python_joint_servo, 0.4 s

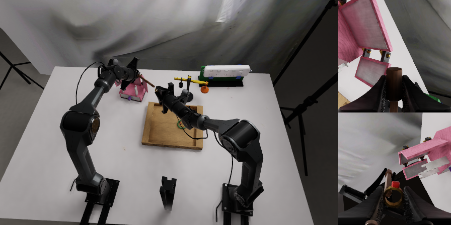R joints 40 112 -62 -1 -38 110, 425 69 207, 75 65 -14, -32 18 -93, 23. L joints -1 113 -92 -19 33 -53, 518 187 210, 65 -26 -71, 58 -44 69, 17. Camera -119 -6 930, 51 2 -86, 5 -100 0
right.servo_j([0.693, 1.960, -1.079, -0.016, -0.663, 1.924])
right.gripper.move(0.023)
left.servo_j([-0.024, 1.970, -1.604, -0.329, 0.567, -0.933])
left.gripper.move(0.017)

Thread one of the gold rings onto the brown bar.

right.servo_j([0.694, 1.956, -1.083, -0.017, -0.677, 1.930])
right.gripper.move(0.000)
left.gripper.move(0.000)
